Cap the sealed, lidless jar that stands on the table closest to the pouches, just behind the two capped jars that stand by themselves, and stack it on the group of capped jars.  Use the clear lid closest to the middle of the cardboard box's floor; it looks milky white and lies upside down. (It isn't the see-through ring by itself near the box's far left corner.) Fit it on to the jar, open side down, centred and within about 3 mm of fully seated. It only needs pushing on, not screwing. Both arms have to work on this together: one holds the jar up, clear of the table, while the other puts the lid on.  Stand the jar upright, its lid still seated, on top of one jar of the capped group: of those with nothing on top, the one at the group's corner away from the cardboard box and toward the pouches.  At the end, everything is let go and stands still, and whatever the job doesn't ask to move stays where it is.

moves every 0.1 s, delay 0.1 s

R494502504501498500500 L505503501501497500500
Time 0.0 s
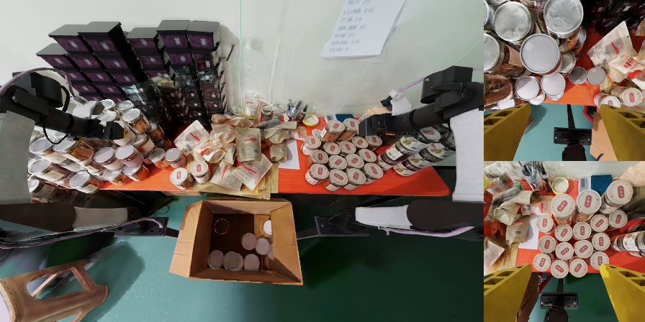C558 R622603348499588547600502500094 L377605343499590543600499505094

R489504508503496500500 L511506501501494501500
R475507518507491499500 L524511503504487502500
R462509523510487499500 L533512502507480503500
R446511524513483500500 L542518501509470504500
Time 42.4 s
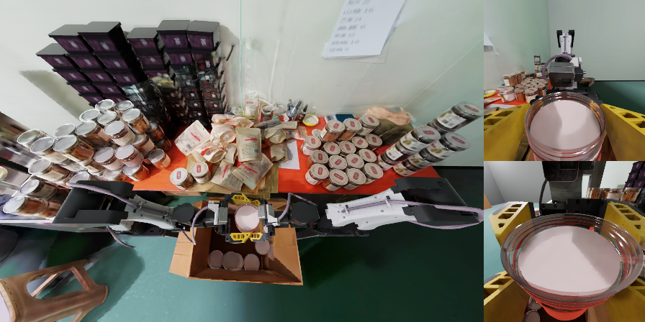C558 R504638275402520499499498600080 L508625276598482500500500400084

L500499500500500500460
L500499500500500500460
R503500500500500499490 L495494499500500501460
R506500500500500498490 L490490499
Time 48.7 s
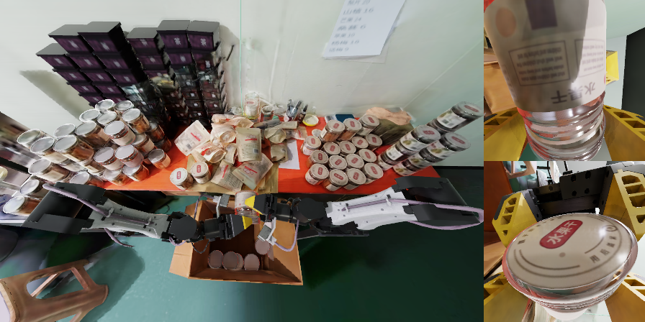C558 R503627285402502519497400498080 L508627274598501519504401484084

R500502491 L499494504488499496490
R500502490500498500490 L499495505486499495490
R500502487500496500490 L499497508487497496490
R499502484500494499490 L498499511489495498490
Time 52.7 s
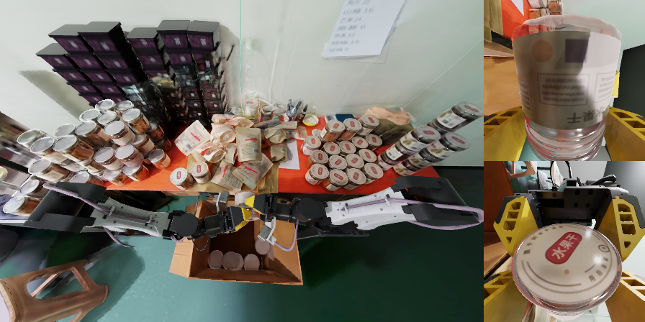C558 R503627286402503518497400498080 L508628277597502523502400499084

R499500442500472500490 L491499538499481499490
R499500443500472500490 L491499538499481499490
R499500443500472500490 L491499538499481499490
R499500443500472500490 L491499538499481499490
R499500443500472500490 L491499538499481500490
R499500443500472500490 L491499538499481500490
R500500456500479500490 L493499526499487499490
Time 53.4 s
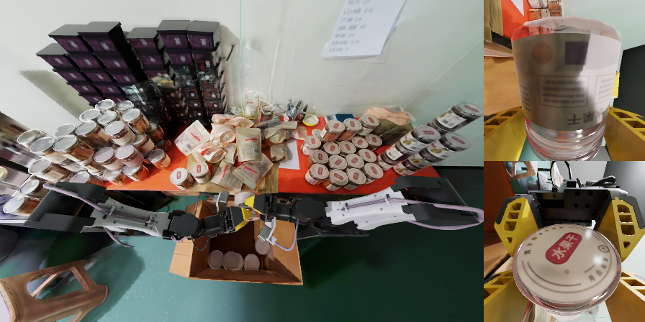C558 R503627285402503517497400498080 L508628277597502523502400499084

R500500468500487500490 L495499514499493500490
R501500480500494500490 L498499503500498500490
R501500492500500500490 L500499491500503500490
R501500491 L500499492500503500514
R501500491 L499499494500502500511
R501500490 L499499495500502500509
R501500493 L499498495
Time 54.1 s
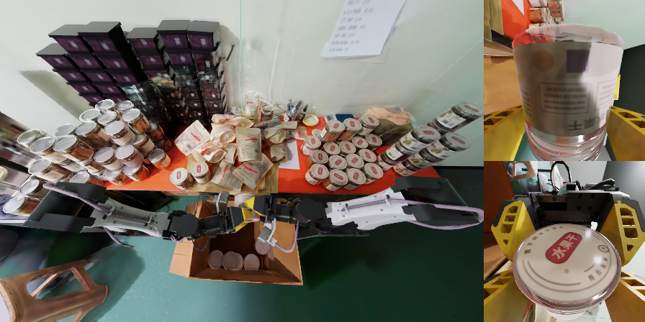C558 R503627284401503517497400498080 L508628277597502523502400499093

R501500494 L499498496
R501500496 L499498496
R503500497 L496498496
R504500497 L493498496
R508500498 L483498495
R512500499 L473498495
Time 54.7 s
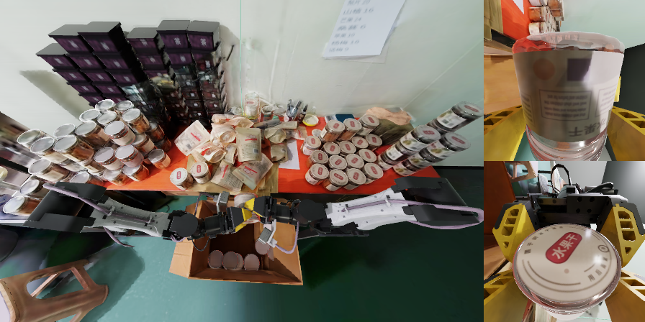C558 R503627283401503516497400498080 L507628277598502522502400499093

R518500500 L457499496
R522502500499500500490 L448502495502501501500
R523505504493501500490 L446502494507502503500
R522507508487503501490 L448502496513503505500
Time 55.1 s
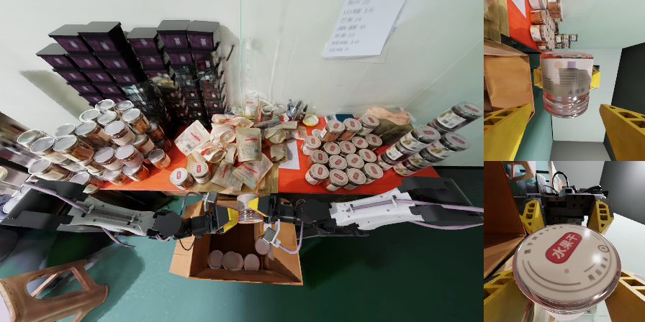C558 R507626283401501516499400498080 L494626276598502520502400498093

R521508515476505503490 L458499497521506507500
R521509524467507505490 L468498497528509509500
R520509530459509506490 L476498495533512510500
R519510531455510507490 L479499496537513511500
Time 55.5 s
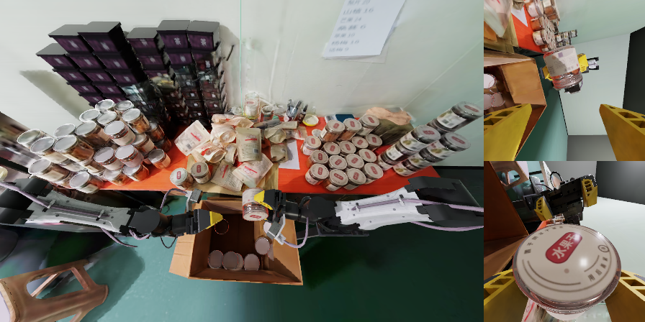C558 R511626289402501522504403524080 L483623276599507515511403476093

R519510530452510509490 L481498495539514511500
R519510530451510510490 L484493494539515509500
R520511530450511510490 L486485494539516507500
R519510529450510511490 L487480494539516506500
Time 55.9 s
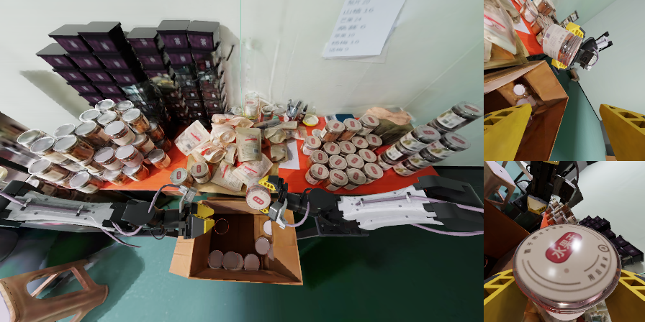C558 R515628300406507533516424563080 L477626276597522507522421442093

R518507528450510512490 L489480494535515504500
R516504527450510513490 L491482495531513503500
R515499529454511515490 L493486496524510501500
R513492532458513517490 L495489497518507500500
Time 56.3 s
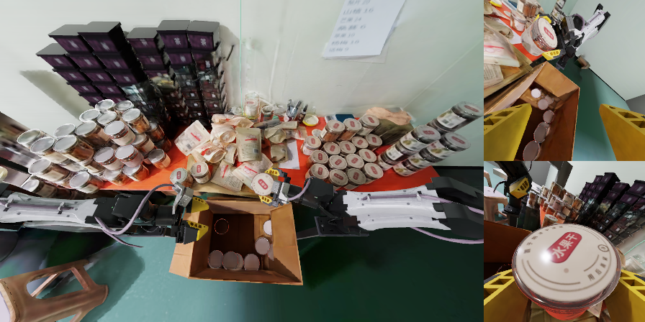C558 R521633313412521542534467588080 L473622275596529501517446418093

R515489541467517516490 L497491498511504499500
R519491547475520514490 L498492499507503498500
R526493556484525511490 L499493499504502498500
R531497563491528507490 L499493500502501498500
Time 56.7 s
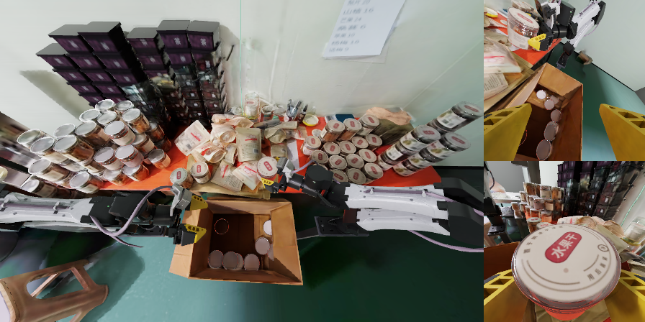C558 R526631327419522554554492584080 L473622275595530500515451414093

R538503566494531503490 L499493500
R544505568497533502490 L499494500
R550501565499534502490 L499495500
R555501562500535502490 L499494499
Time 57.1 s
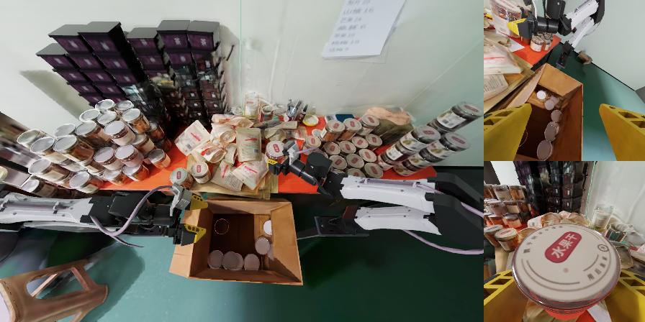C558 R539633349440524577578496562080 L473622275595530500515451414093

R560500557500535502490 L499495499
R564501554501535501490 L499495500
R568502548501535501490 L499494500
R571503543501535501490 L499495500
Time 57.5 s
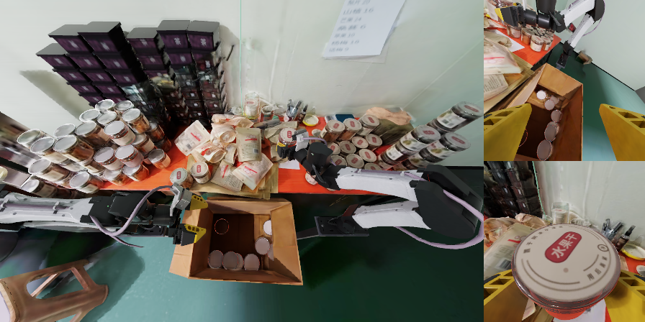C558 R557634367471523593595496531080 L473622275595530500515451414093

R570505534501532501490 L499495499
R568506528502530501490 L499495499
R564510519502527501490 L499495500
R560513513501525501490 L499495500
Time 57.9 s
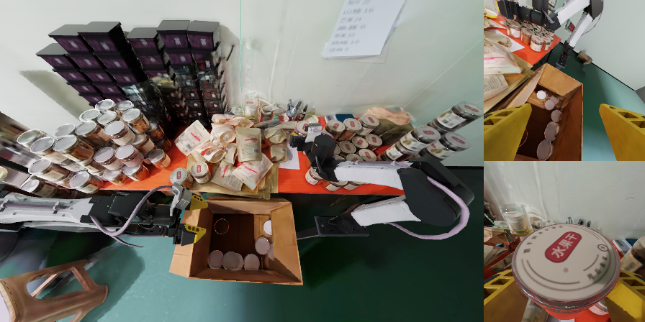C558 R581636379504520598600497497080 L473622275595530500515451414093

R552515507501521501490 L498495499
R547517503500518500490 L499495499
R536518499498514500490 L499495500
R528519496497511499490 L499495500
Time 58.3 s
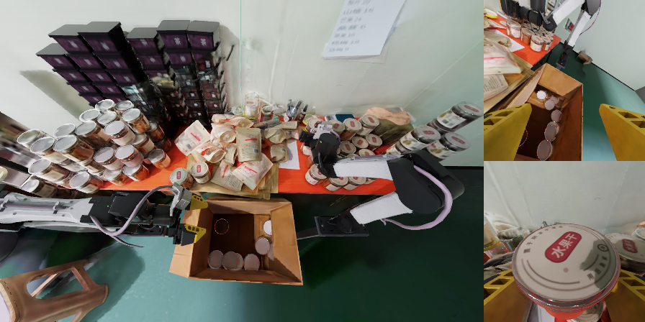C558 R592637383519517597598499481080 L473622275595530500515451414093

R518516494497507499490 L499494499
R513514493497504499490 L499495499
R510514492496503499490 L499495500
R509514492496503499490 L499495500
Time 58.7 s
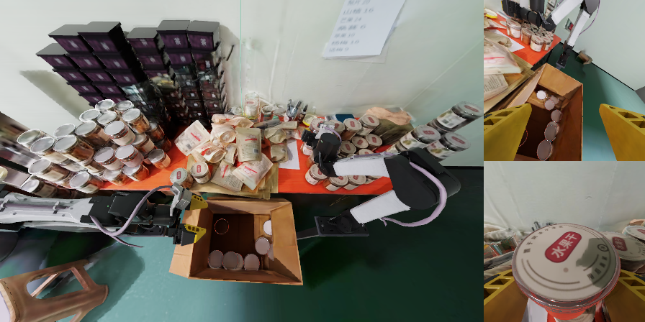C558 R595638383522517596597499478080 L473622275595530500515451414093

R508514492496503499490 L499495499
R508514492496503499490 L499495499
R508514492496503499490 L499495499
R508514492496503499490 L499495500
R508514492496503499490 L499495500
R507511493497502499490 L499495500
R506510494497502499490 L499495500
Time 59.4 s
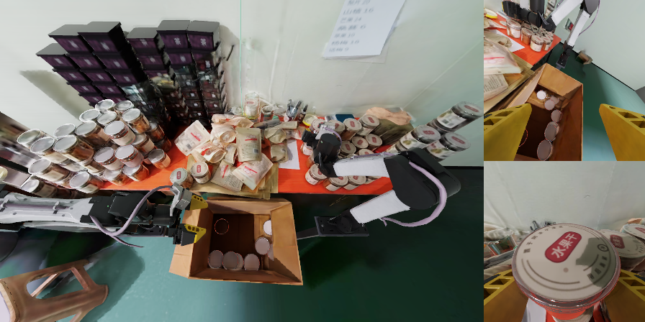C558 R595639383523517596597499477080 L473622275595530500515451414093

R506510494497502499490 L499495499
R506509495497502499490 L499496499
R506509495497501499490 L499497500
R506509495497501499490 L500498500
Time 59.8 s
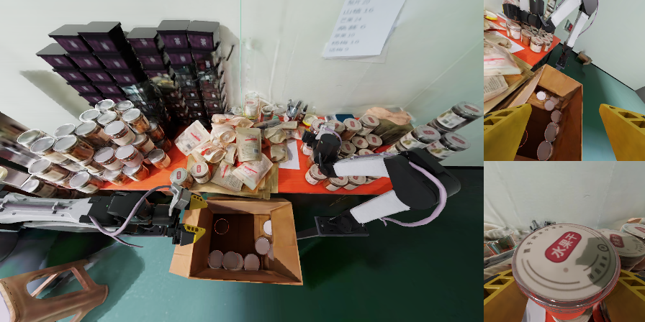C558 R595639383523518596597499477080 L473621275596529500515451414093

R505509495 L500498499
R504509495
R504509495
R504509494
R504509494
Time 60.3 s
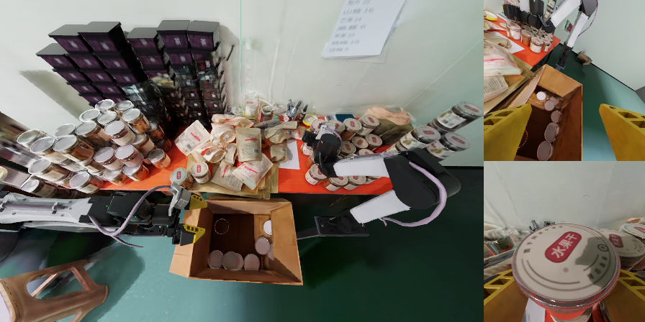C558 R596639382524518595597498476080 L473621275596529500514451414093

R504507496
R503505497
R503504497
R503504497
R503504497
R503504497
R503504497
R503503497
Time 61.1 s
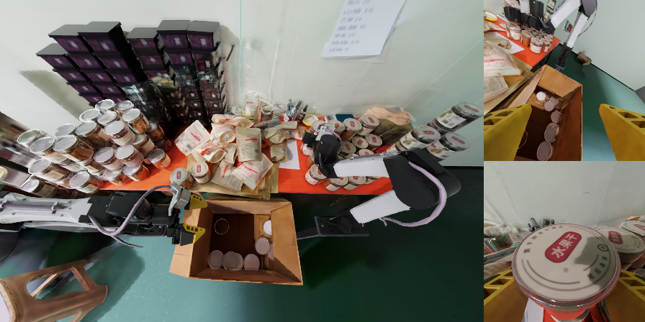C558 R596641382524520595597497476080 L473620275596528500514451414093

R502502498
hold
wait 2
R500501499
R500503500
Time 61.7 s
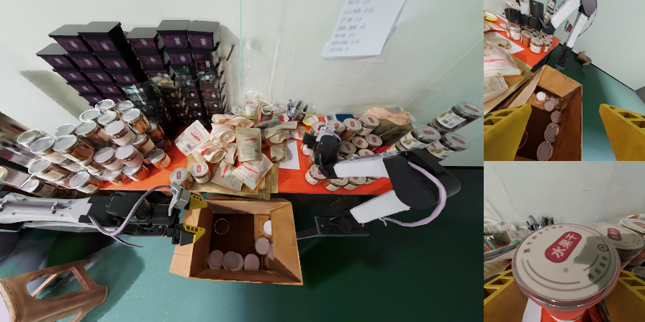C558 R597642381524520595597497476080 L473620275596528500514451414093

R500506500
R500510500
R500515500
R500517500
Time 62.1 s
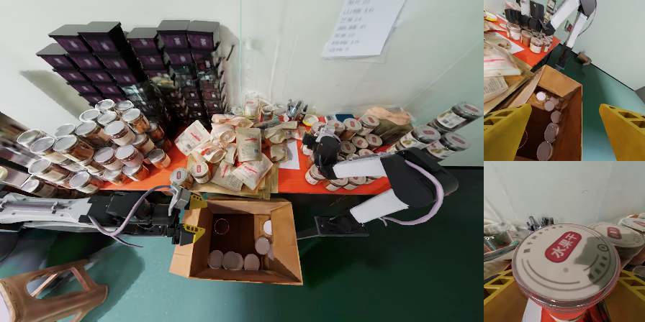C558 R597643381524519595597498476080 L473620275596528500514451414093

R500514500
R500512500
R500508501
R500505501
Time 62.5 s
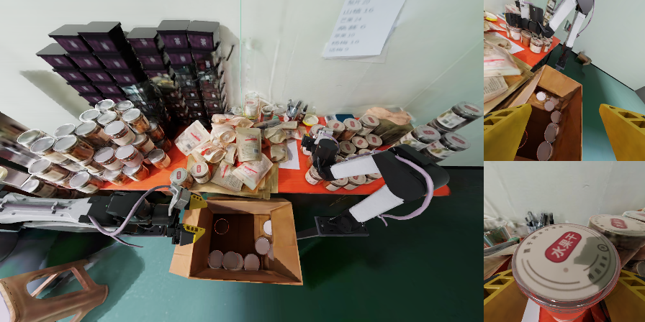C558 R597646381524519595597498476080 L473620275596528500514451414093

R500505500
R500505500
R500505500
R500505500
R500505500499500500515
R500505500499500500515
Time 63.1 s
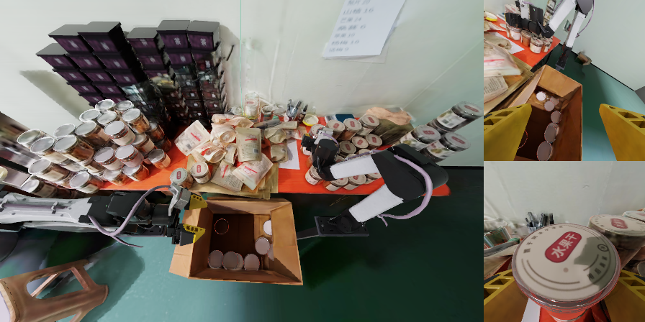C558 R597646381524519595597498476081 L473620275596528500514451414093

R500505500499500500513
R500505500
R500506500
R500506500
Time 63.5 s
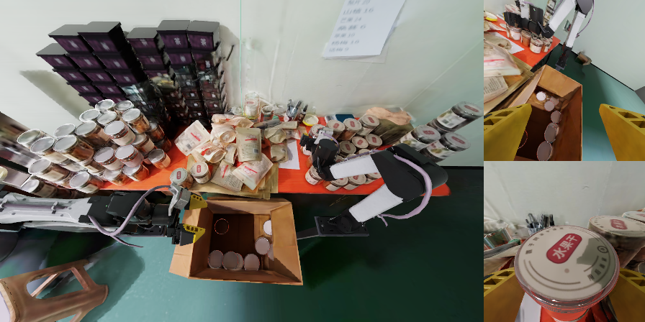C558 R597646381524518595597499476093 L473620275596528500514451414093

R500506500
R500506500
R500506500
R500506500
R500504500
R500502500
hold
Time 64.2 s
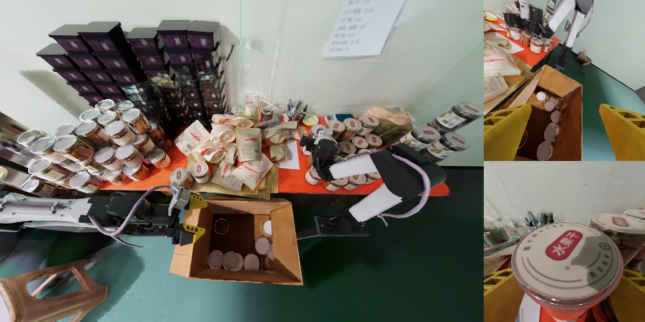C558 R597647381524520595597498476093 L473620275596528500514451414093

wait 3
R499500497
R498498495
R497493488
R495487481
R493473473503501500500
R488465468504500501500
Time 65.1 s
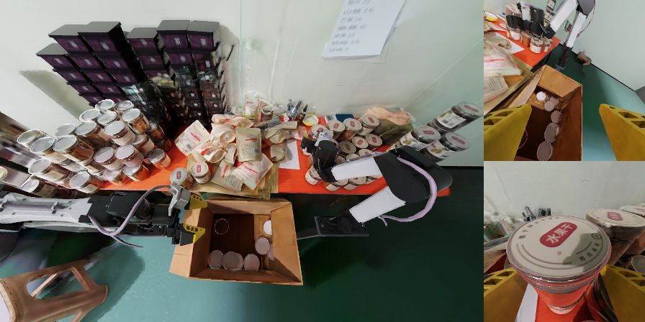C558 R597646377525523594597495475093 L473620275596528500514451414093

R488460464504501501500
R490457462505501502500
R493463469505502502500
R496472477505502502500
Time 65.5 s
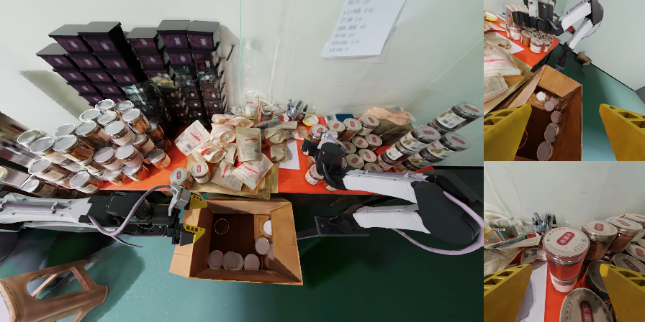C558 R593635365524521595597496477093 L473620275596528500514451414093

R498485487503502501500
R498490493502502501500
R499493495
R498492497503500502500
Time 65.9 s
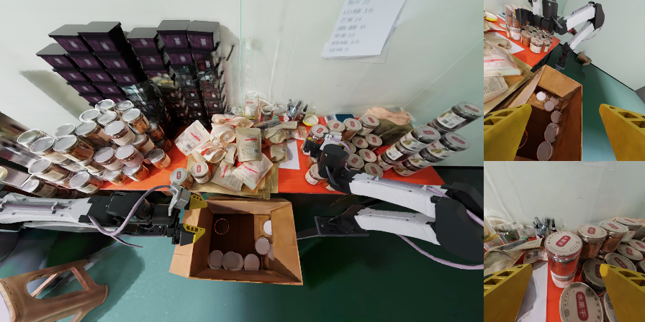C558 R593633363526521594597495474093 L473620275596528500514451414093

R497491498503500502500
R496491498503499502500
R496491498503499502500
R496491498503499501500
R496491498503499501500
R496491498503499501500
R496491498503499501500
R496491498503499501500
R497492498
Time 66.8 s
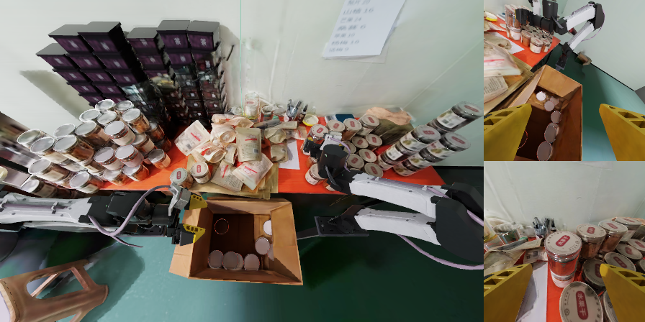C558 R593632363526520595597496475093 L473620275596528500514451414093

R499495499
R499497499
R499498499
hold
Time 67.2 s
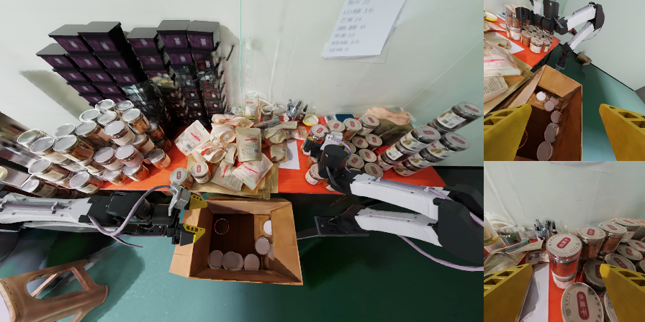C558 R592631362526519595597497474093 L473620275596528500514451414093

hold
hold
hold
hold
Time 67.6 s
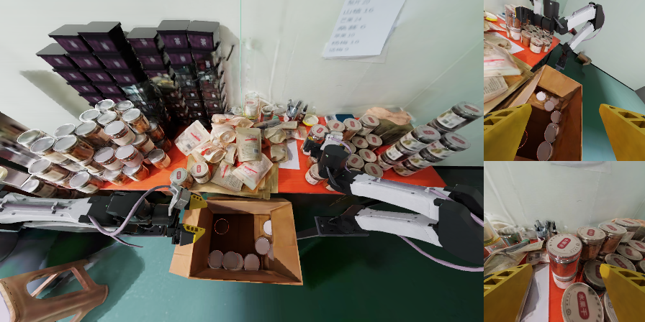C558 R592631362525519595597498475093 L473620275596528500514451414093

hold
hold
hold
hold
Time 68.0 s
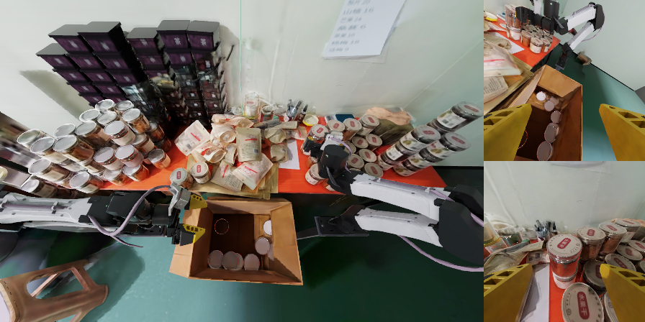C558 R592631362525519595597498475093 L473620275596528500514451414093

hold
hold
hold
hold
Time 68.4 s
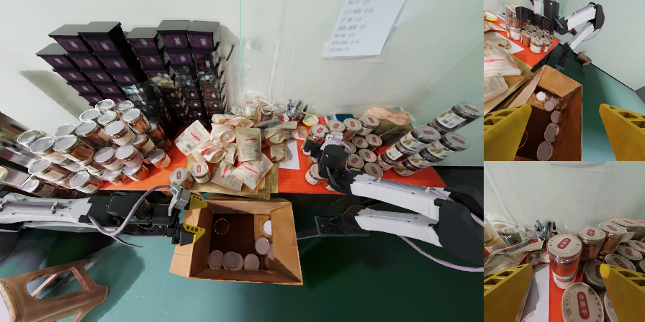C558 R592631362525519595597498475093 L473620275596528500514451414093

done
